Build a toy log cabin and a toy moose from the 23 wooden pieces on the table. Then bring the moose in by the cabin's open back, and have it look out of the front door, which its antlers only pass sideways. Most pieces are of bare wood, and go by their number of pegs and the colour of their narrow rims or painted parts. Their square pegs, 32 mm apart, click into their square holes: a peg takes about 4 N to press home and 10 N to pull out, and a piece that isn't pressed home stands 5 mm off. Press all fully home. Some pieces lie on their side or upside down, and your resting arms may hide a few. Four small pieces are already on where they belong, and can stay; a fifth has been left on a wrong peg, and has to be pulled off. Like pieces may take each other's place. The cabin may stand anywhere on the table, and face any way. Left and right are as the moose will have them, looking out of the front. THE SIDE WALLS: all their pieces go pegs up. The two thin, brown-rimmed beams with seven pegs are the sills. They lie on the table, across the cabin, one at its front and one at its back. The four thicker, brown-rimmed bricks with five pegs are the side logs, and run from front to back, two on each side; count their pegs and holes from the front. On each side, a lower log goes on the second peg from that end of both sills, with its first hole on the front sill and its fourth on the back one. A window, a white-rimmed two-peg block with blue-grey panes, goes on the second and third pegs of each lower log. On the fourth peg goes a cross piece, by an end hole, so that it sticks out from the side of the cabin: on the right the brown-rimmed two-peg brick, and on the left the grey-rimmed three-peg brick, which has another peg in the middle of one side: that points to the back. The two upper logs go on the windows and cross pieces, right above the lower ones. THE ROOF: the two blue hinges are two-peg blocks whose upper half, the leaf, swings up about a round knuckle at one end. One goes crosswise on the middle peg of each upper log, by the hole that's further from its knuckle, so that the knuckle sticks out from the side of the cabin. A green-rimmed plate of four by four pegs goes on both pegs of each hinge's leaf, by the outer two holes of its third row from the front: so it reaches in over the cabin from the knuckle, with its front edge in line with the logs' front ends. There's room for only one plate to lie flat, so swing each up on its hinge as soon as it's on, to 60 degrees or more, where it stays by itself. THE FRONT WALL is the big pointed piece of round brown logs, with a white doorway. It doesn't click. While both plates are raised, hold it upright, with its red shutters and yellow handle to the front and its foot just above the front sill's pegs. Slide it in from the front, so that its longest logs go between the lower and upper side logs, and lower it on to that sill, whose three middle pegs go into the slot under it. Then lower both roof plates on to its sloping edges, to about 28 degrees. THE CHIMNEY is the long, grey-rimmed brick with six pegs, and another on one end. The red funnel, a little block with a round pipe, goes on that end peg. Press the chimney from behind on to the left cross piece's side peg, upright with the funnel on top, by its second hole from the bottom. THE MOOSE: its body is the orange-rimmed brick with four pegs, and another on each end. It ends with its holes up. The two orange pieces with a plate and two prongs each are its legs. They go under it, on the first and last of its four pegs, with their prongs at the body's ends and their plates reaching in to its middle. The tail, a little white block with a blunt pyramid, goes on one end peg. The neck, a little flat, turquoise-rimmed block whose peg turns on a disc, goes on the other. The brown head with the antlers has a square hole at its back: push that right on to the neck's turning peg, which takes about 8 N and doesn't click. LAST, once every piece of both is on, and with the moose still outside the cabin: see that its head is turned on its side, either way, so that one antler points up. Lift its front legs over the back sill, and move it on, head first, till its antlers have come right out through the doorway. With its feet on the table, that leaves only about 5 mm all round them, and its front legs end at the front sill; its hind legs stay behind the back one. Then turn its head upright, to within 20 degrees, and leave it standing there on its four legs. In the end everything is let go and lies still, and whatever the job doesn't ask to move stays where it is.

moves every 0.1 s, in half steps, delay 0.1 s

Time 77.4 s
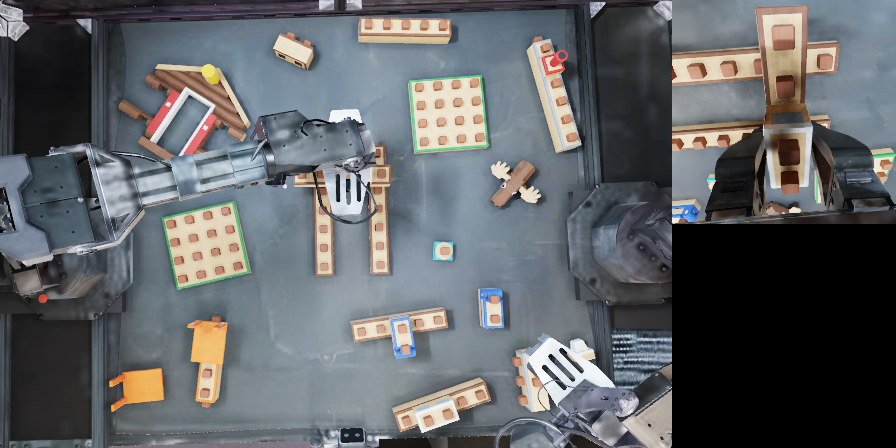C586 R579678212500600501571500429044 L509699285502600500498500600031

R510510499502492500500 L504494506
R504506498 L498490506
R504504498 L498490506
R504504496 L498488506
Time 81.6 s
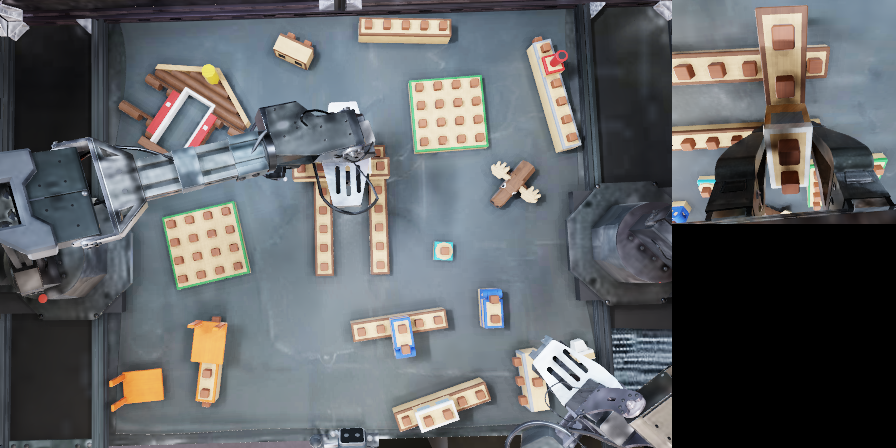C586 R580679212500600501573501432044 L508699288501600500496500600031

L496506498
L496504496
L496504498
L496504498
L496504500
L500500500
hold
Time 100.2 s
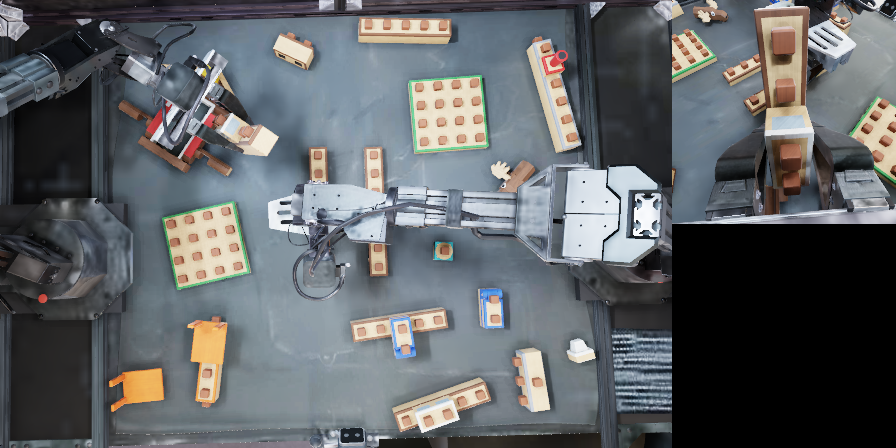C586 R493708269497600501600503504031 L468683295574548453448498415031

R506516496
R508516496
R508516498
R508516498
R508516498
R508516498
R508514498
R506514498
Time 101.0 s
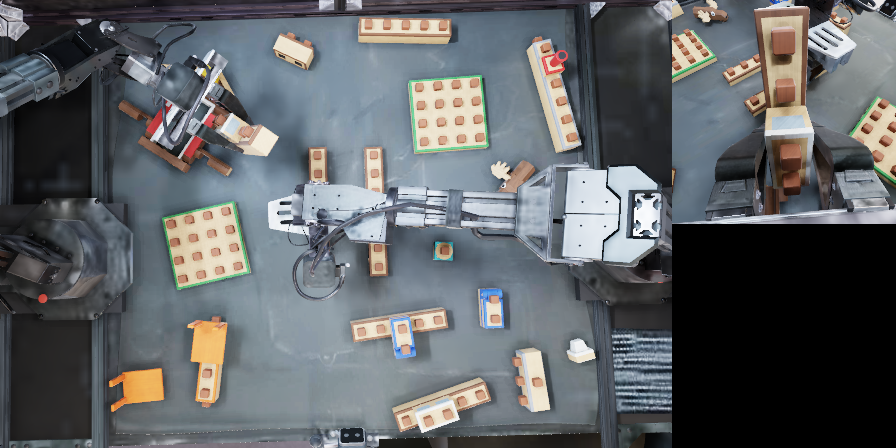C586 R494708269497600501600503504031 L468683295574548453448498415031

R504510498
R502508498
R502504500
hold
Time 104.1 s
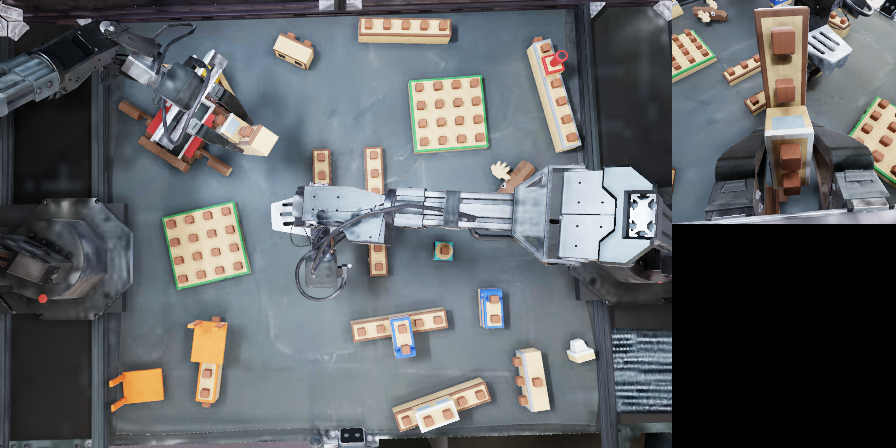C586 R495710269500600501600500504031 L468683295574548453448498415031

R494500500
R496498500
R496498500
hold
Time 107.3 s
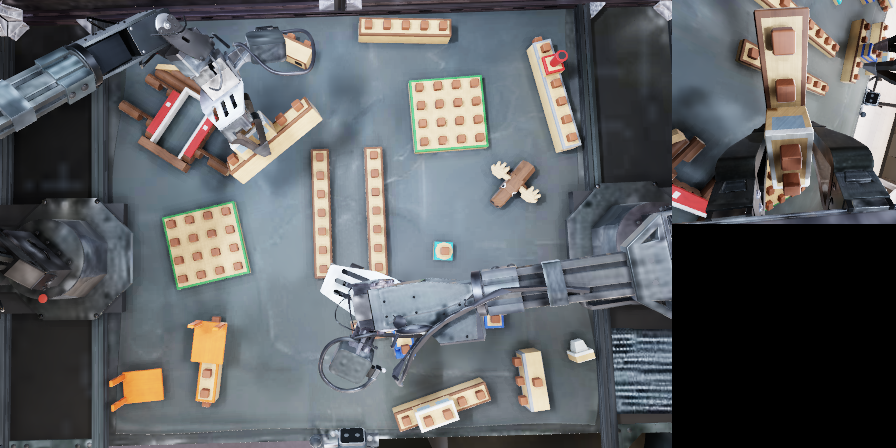C586 R521688235500600501589500454044 L475682292546577455544437436031

R621458410498552504500 L528500497486452547490
R622464422498550502500 L530498498488450545490
R617466434500548502500 L532498500488448545490
R597476451500540502500 L534498500490446544490
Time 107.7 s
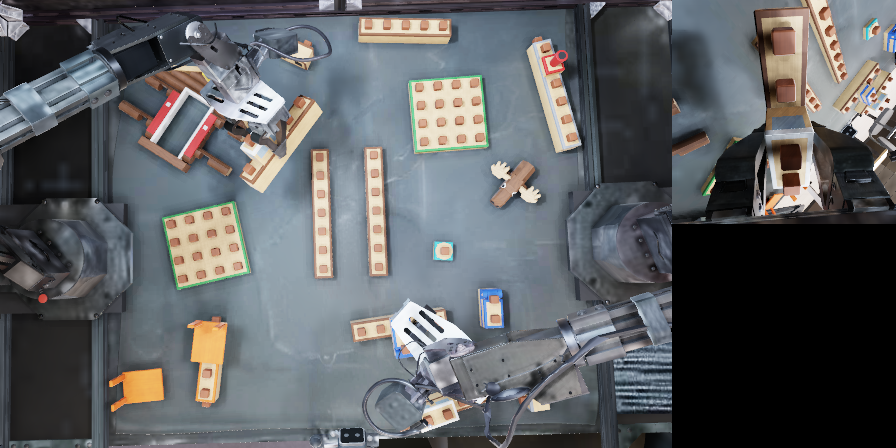C586 R542681220500600501568501427044 L479682290535584459579450465031

R580482466500532502500 L534498498492444542490
R557490481500524500500 L536496500496442540490
R543492488500518500500 L538496498498440538490
R522496493500510500500 L540498500500440536490
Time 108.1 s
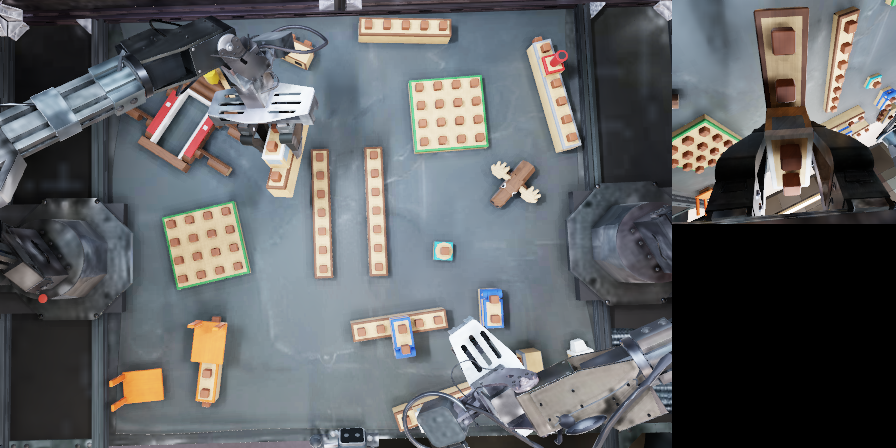C586 R554678215500600500555501416044 L485682289526590465596474503031

R508498496 L540498500502438534490
L540498502502436532490
L540498504504436530490
L540500504507434528490
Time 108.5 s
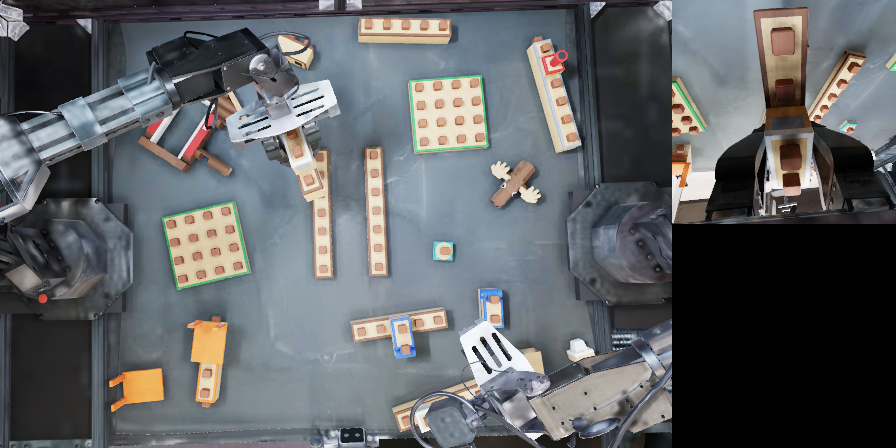C586 R555678215499600500554501416044 L491683288518594472590496544031

L540500504509434526490
L542502502511432523490
L542504502513432521490
L542504504513432517490
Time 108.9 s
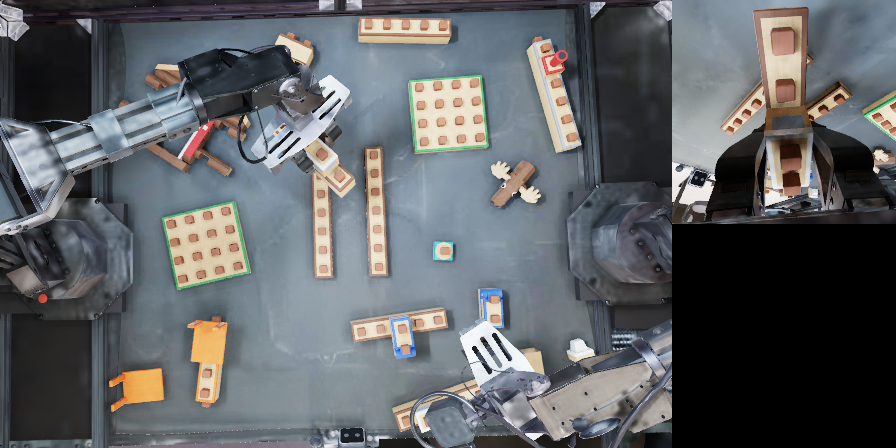C586 R555678215499600500553501415044 L497684288511598481561508579031

L542506504515430515490
L540506506515432511490
L540510504516436509490
L536518506516444505490
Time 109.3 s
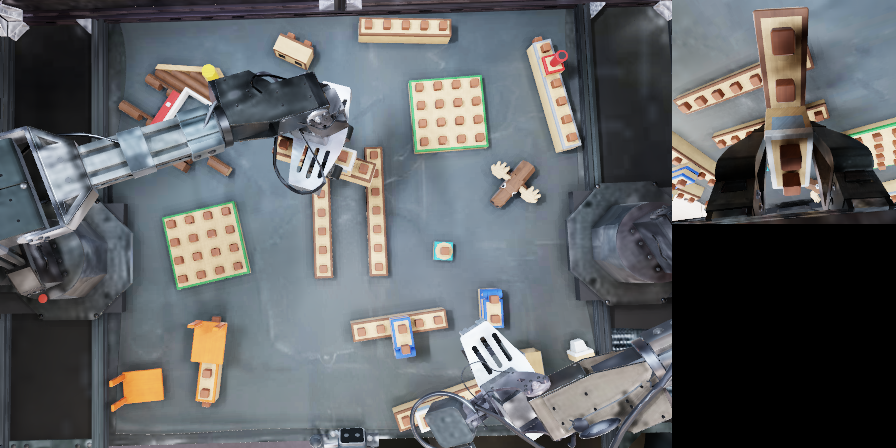C586 R555678215499600500553501415044 L503687288507599492520507598031

L532524504516450503490
L524536505512468501490
L518542505510484499490
L510540506506494496490
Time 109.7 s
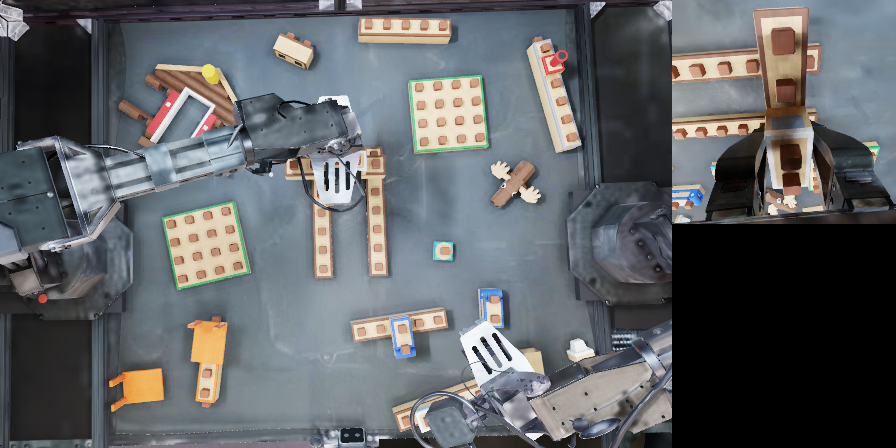C586 R555678215499600500553501415044 L506693288506600499496501600031

L504536506
L502522504
L502510504
hold
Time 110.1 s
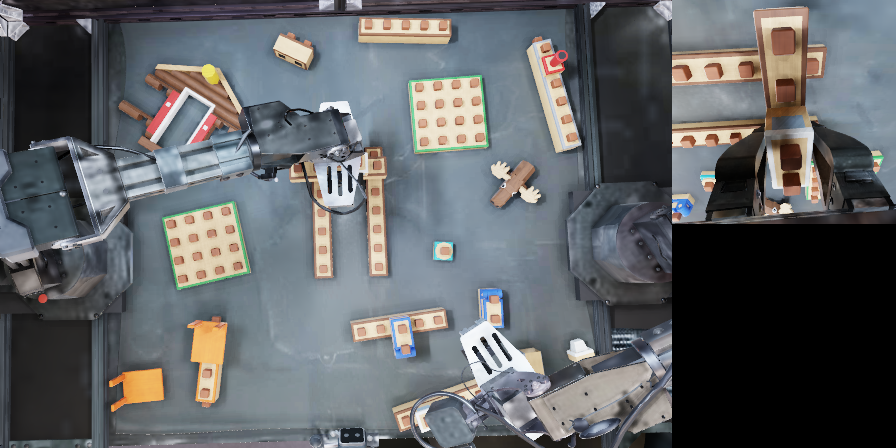C586 R555678215499600500553501415044 L507698288507600500495500600031

hold
hold
L502498504
hold
hold
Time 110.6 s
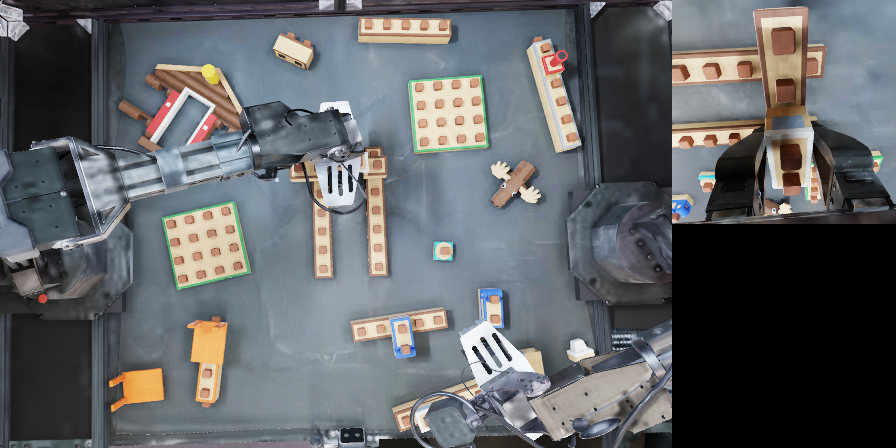C586 R555678215499600500553501415044 L507698288507600501495500600031

hold
hold
hold
L500474498
L500448498
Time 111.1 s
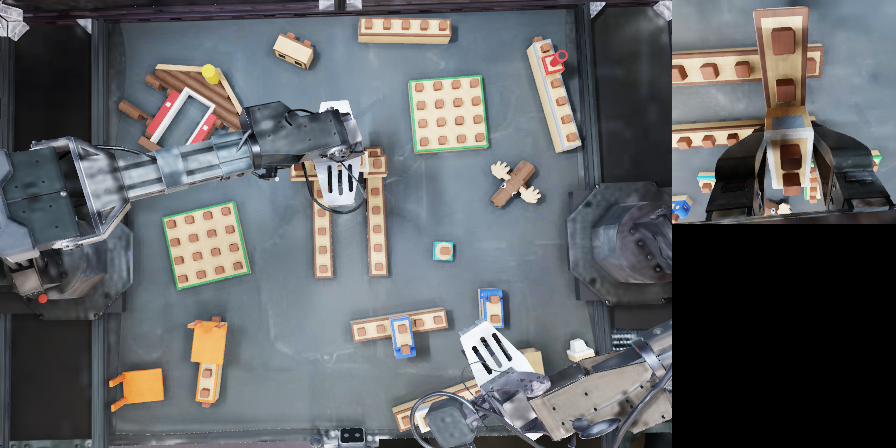C586 R555678215499600500553501415044 L506698288506600501495500600031

L494412500496522498490
L490382499494544492490
L480394505491562488490
L473414513489568483490
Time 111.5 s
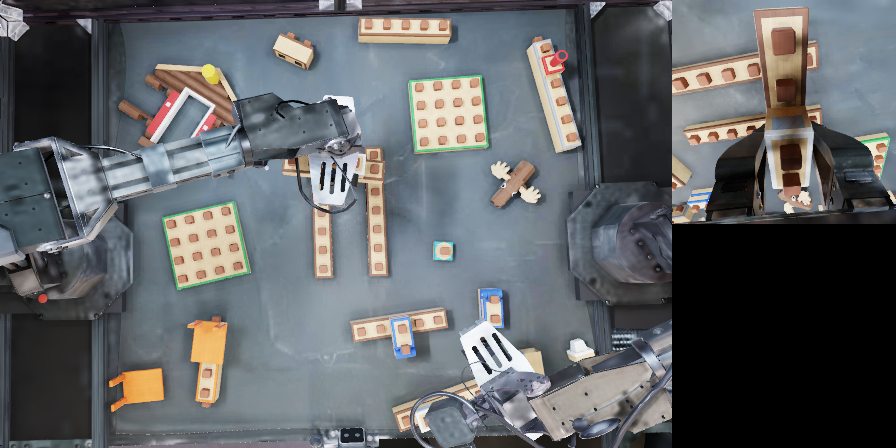C586 R555678215499600500553501415044 L504686286506600495520504598031

L469438516489568481490
L469446512491570480490
R486488505500492500500 L468458508491570478490
R469474510500486500500 L466464506491570476490
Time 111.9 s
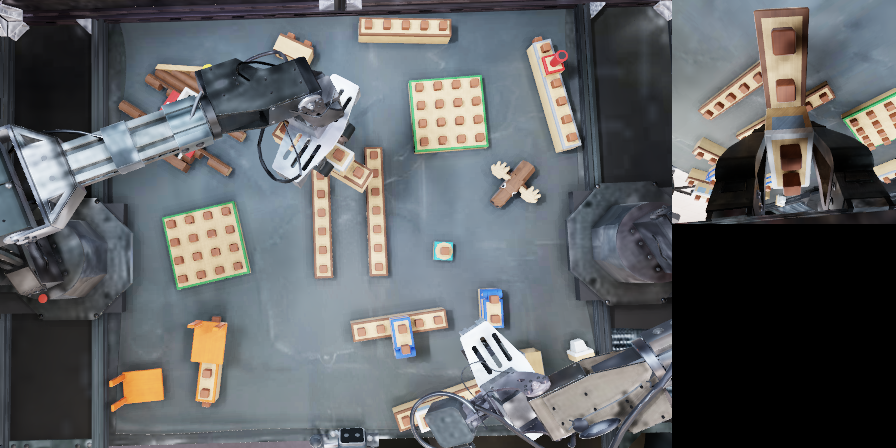C586 R555678215500600501555501416044 L499679287511598484562505578031

R424470528500470502507 L466470508493568474490
R390474546500460502507 L465472510495568472490
R371486566500454502510 L465474510498568468490
R366494577500452502507 L465474510500566466490
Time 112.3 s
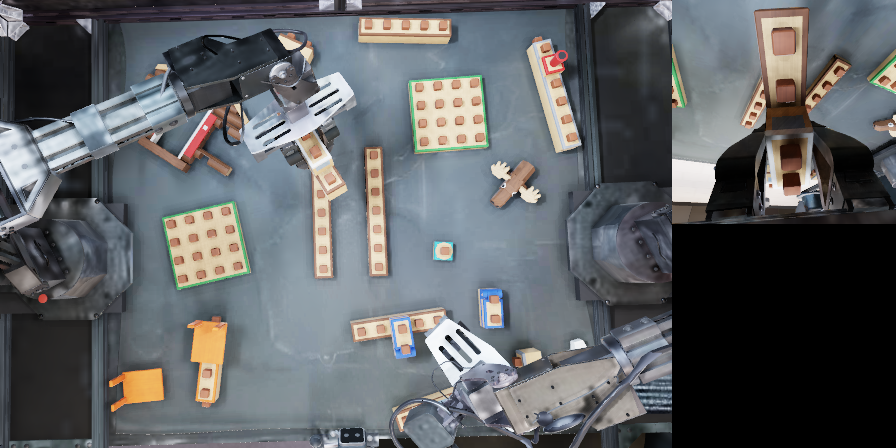C586 R541675220500600501574501433052 L493676287517595474591495542031

R370502586500452502510 L467478510502564462490
R373506594498454502507 L469478510504564460490
R383510600498456504506 L471482513506562458490
R390516607500456504500 L471482513506560456490
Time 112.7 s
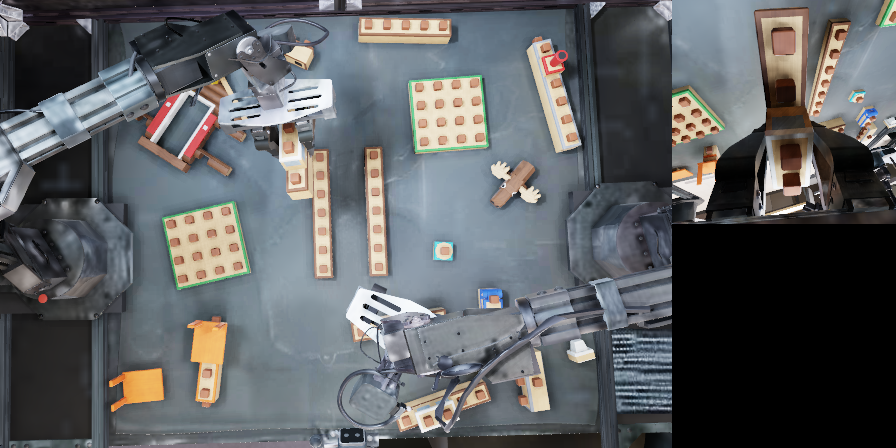C586 R519678235501600501592500461062 L487674288524591466597474500031

R400520611500458504500 L473484515508558454490
R404524615500458504500 L475484515510558452490
R414534618498462504500 L477486515515556451490
R424542618498464504500 L479486515517554449490
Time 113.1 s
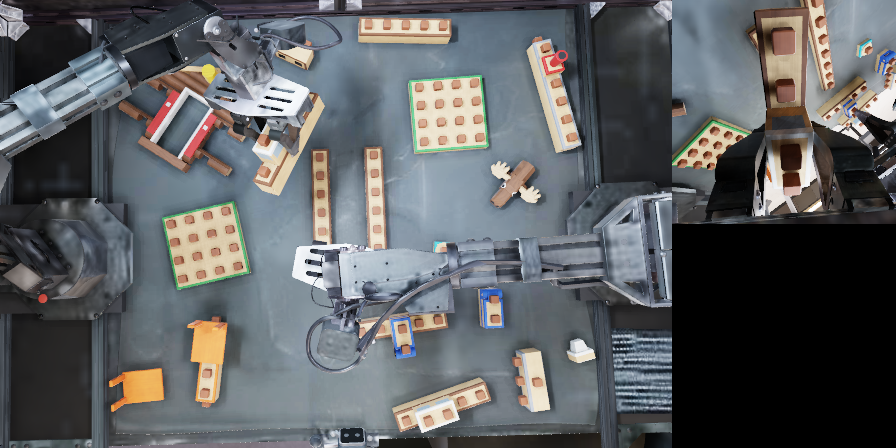C586 R503685253500600501599500489063 L482674289533585459579451463031

R441546597498472504500 L481486515519552447490
R454546576500480506500 L481488515519550447490
R472542547500490506500 L481488515523548445490
R481536527500496506500 L483488515525548443490
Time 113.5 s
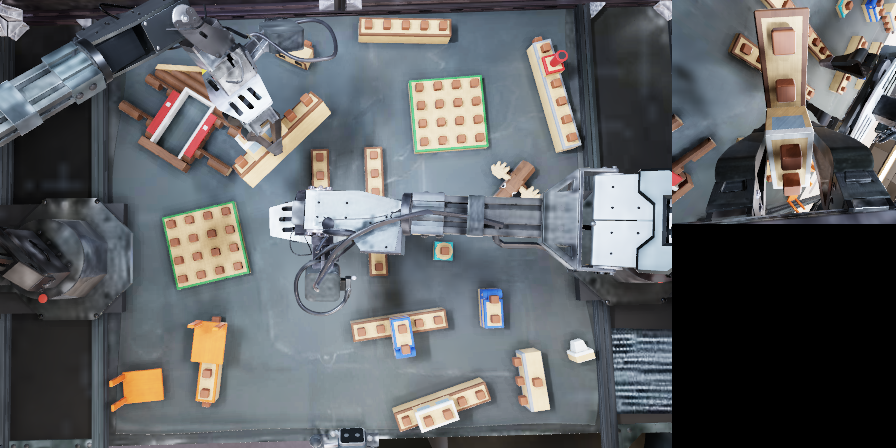C586 R496697267500600501600500503063 L477674291543578455543438434031

R489526515 L485488515527546443490
R497522512 L485490515527544443490
R499510512 L487490513529540441490
R501500512 L487490515531538441490
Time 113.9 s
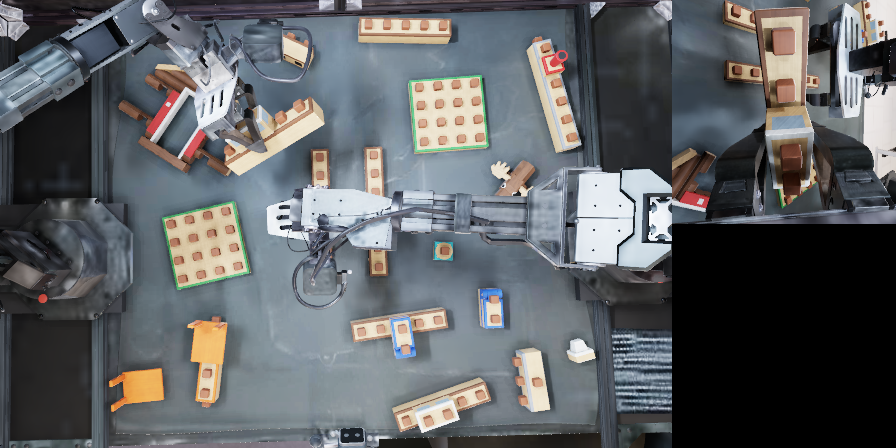C586 R494702267499600501600501504063 L474674292554570452499444417031

R499492512 L487492513533534442490
R501490512 L489494513533532442490
R501490512 L489496513531526445490
R501490512 L489498511528522451490
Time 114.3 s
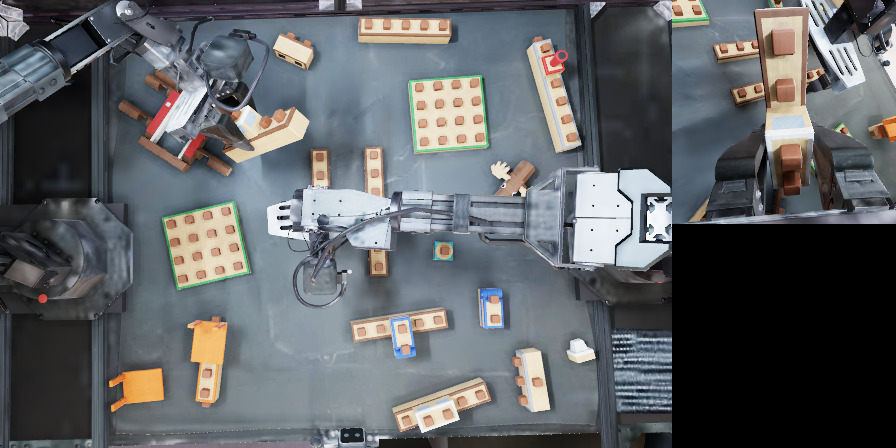C586 R495703267499600501600501504063 L471675294564560452463469412031

R499488510 L490502507524518457490
R498488506 L490506507522514459490
R498488500 L490516505518510467490
R498490498 L490528505511506473490
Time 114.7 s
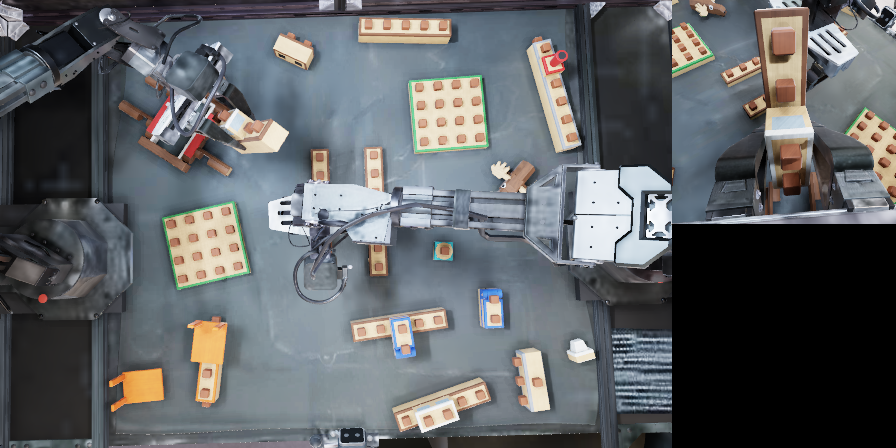C586 R495703269499600501600501504064 L469677294571552453448494415031

R498490500 L492534506503502486490
R498492500 L494534506496496494490
R498494498 L498520506496496498490
L500510506
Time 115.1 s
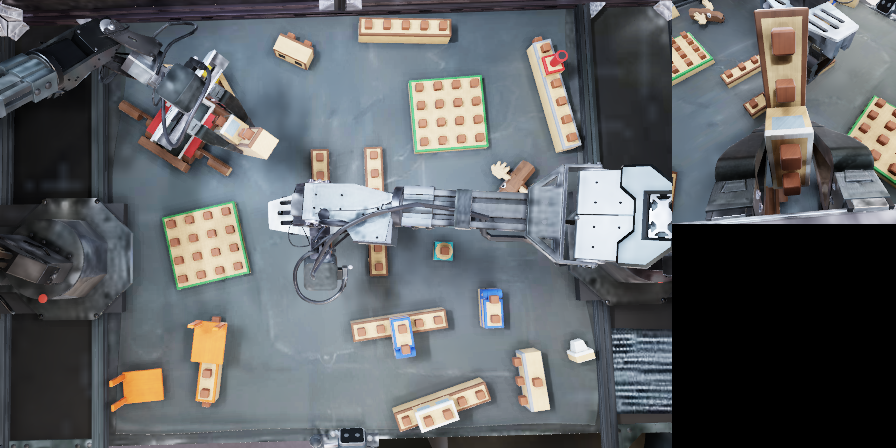C586 R495702269498600501600501504064 L468682294573549452446498416031

L502502506
L500500506
L502500506
L502500506
L500500506
hold
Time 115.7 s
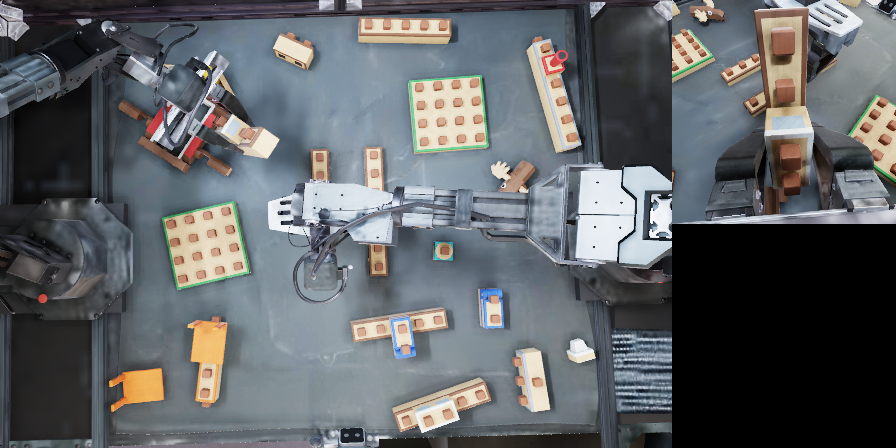C586 R495702269499600501600501504064 L468683295574549453447498415031

hold
hold
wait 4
R502516500
R504528500500500498500
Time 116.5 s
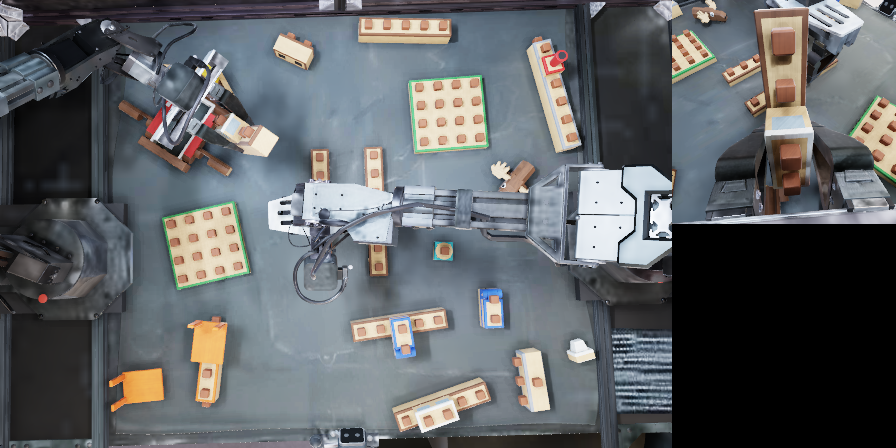C586 R495702269498600501600502504064 L468683295574548453447498415031

R508538500
R510534501
R512540501500500494500
R512544501500500492500
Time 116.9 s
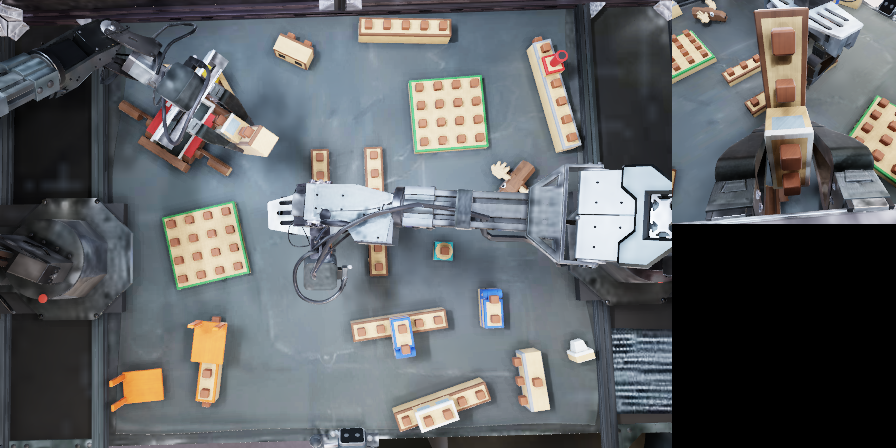C586 R494703269496600501600504504064 L468683295574548453447498415031

R512546501500500492500
R512546501500500492500
R512548501498500492500
R514542501498500492500
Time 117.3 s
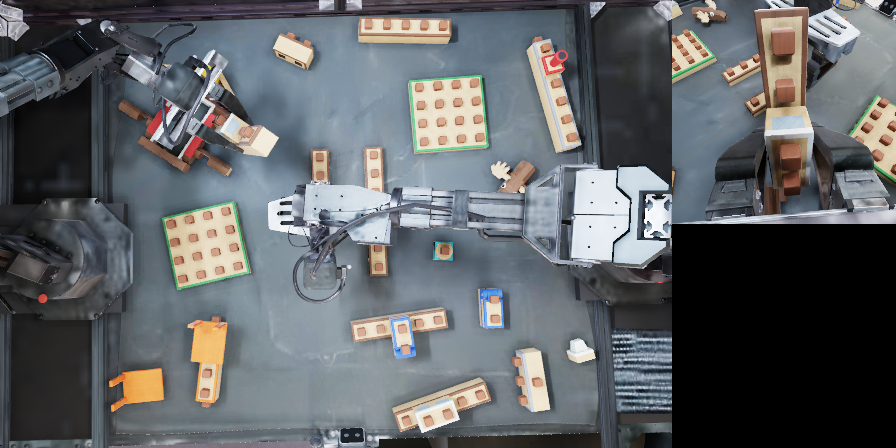C586 R494705269497600501600503504064 L468683295574548453447498415031

R512534501500500494500
R510532501
R510528501
R510528501
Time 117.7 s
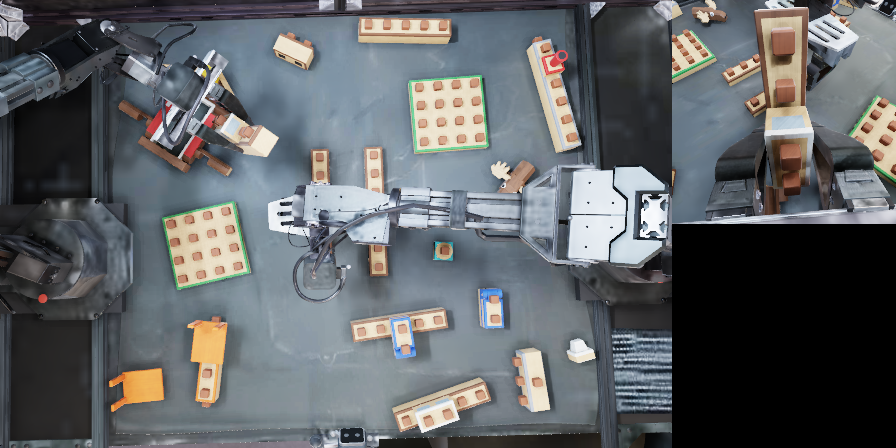C586 R493706269496600501600504504064 L468683295574548453447498415031

R510528503
R508526502
R508524500
R510528501
R506518500
R506512500
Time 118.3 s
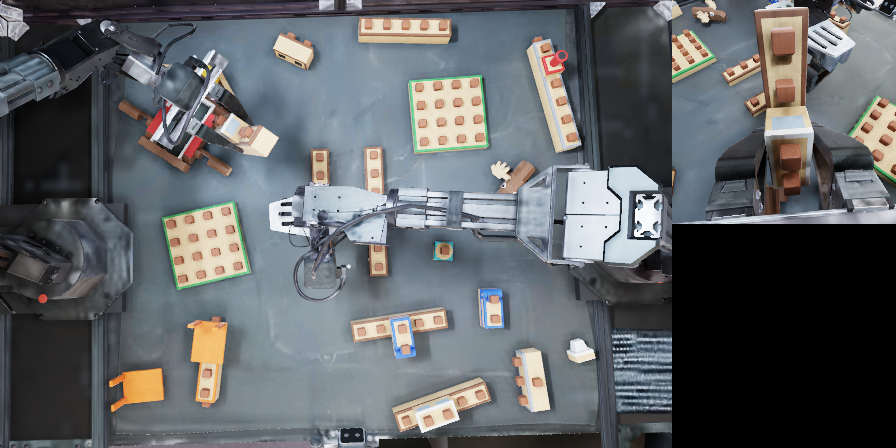C586 R494709269498600501600502504064 L468683295574548453447498415031

R504508498
R504504498
hold
hold
hold
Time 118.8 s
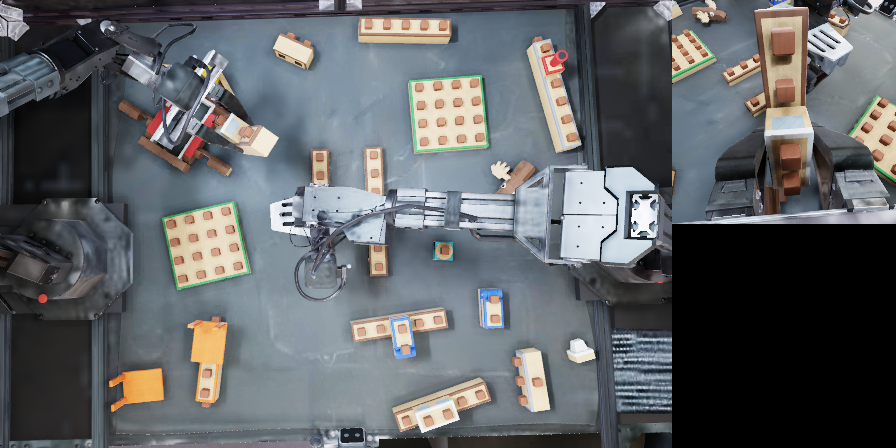C586 R495710269499600501600501504064 L468683295574548453447498415031

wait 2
R500482502
R500466500
R498450502
R492434500
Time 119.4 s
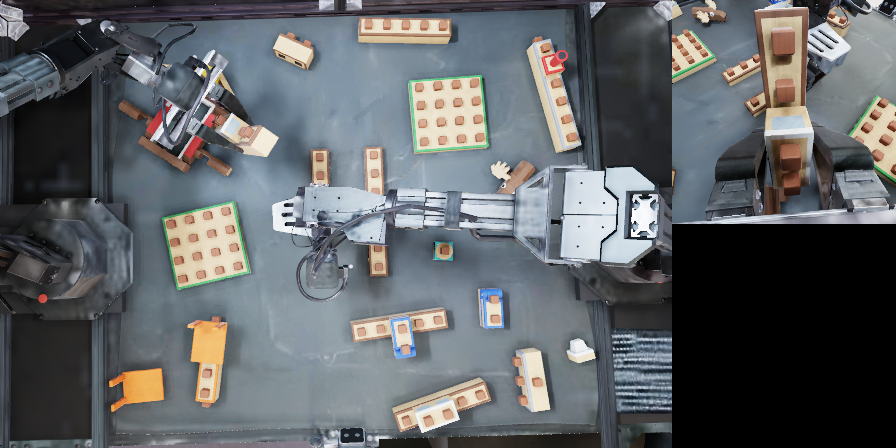C586 R496709269502600501600498504064 L468683295574548453447498415031

R488440499500500508500
R488454499500500508500
R488466499500500508500
R490472501500500508500
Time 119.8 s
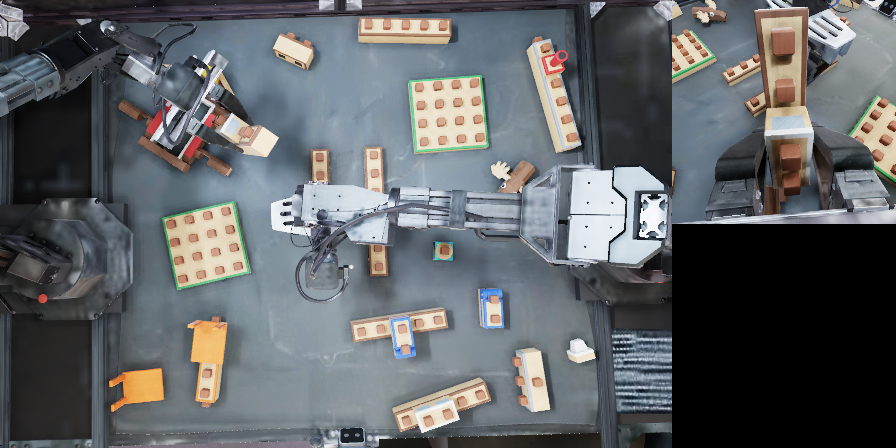C586 R496705269502600501600498504064 L468683295574548453447498415031

R490472501500500508500
R490472501500500506500
R492480502
R496488502
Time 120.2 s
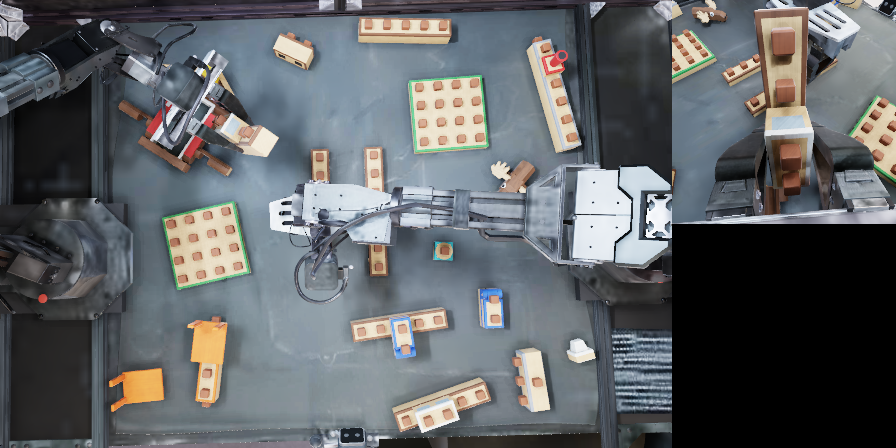C586 R495702268500600500600500504064 L468683295574548453447498415031

R496492502
R496494502
hold
hold
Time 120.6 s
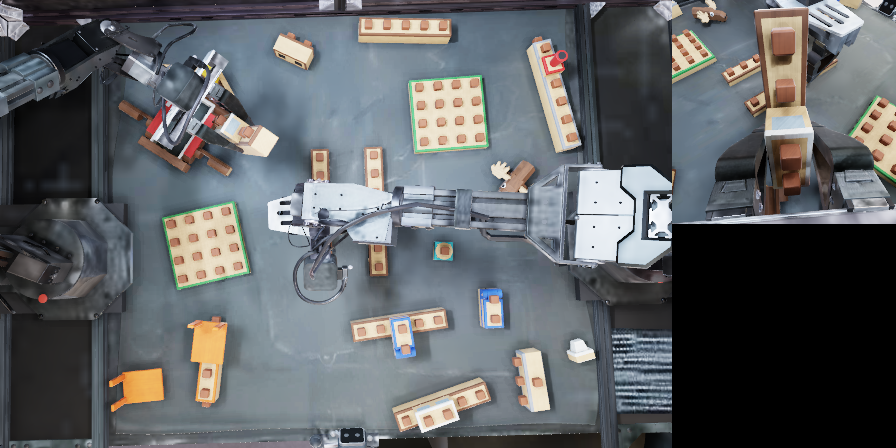C586 R495701268499600500600501504064 L468683295574548453447498415031

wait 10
R502510498
R502516500
R504522498
R508528498
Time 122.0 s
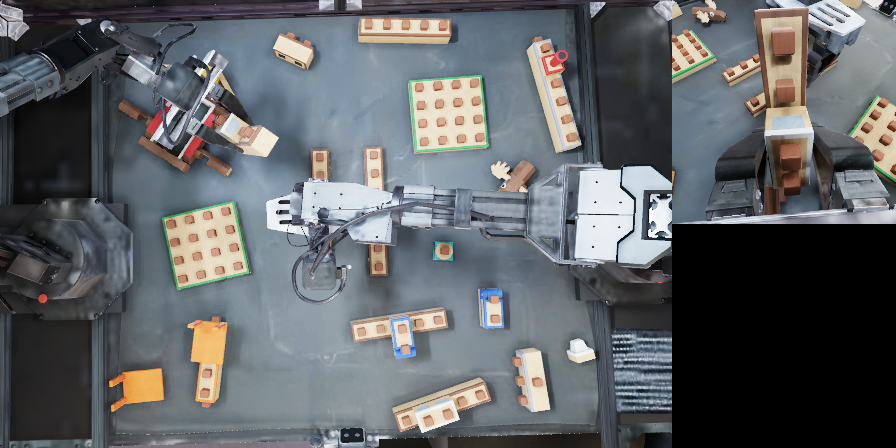C586 R494701269498600500600502504064 L468683295574548453447498415031

R510530501
R510532497
R508530498
R508526500
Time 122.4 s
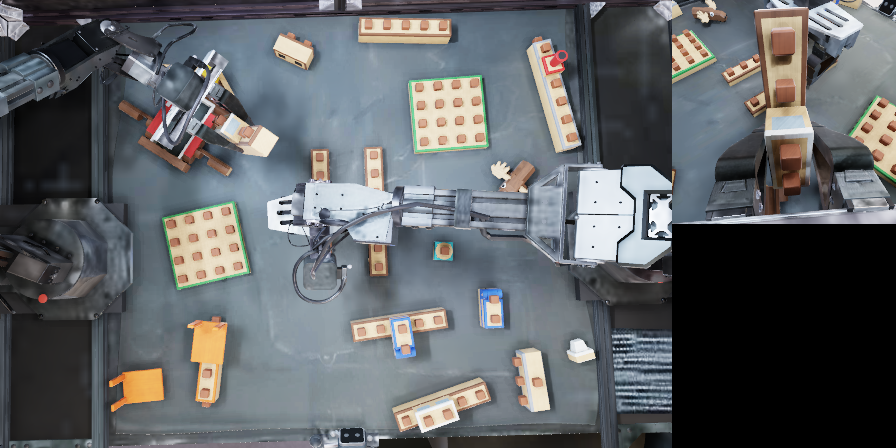C586 R494703269496600501600504504064 L468683295574548453447498415031

R508526500
R508522498
R508522500
R508520500
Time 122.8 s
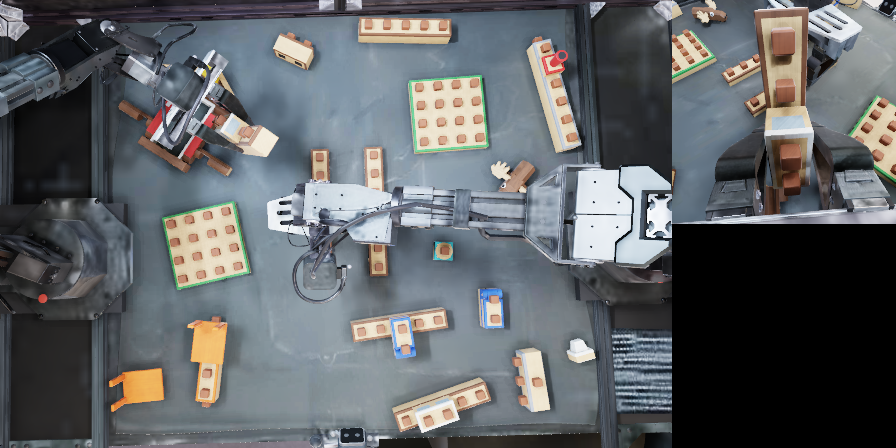C586 R494703269497600500600503504064 L468683295574548453447498415031

R508520500
R506518498
R506512498
R504506500
